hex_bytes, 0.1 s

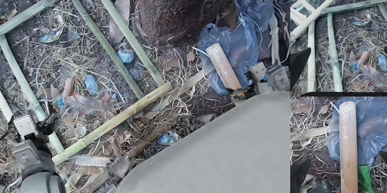R 292 1078 285, -28 85 44, 87 2 50, 101. L -313 976 179, -31 59 75, 92 0 38, 101. Camera 1212, 0 98 21, 100 0 0

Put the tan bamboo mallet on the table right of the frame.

7CC8068217EE7D380A000800800800800800800000
